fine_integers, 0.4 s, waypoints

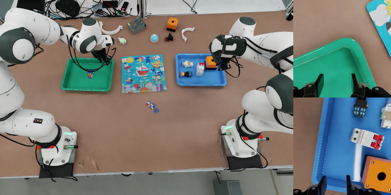R 370 -449 152, 0 0 -100, 99 14 0, 36. L 497 284 68, -1 1 -100, -47 -88 0, 49. Camera -233 9 1076, 41 0 -91, -4 -100 -1
37037,-44885,15178,-20597,-23689,-36,3596,49698,28372,6836,-30414,7576,135,4922

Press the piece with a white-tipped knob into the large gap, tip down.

37045,-44903,15175,-20575,-23700,-43,3627,47362,37713,3815,-29877,9739,60,4876
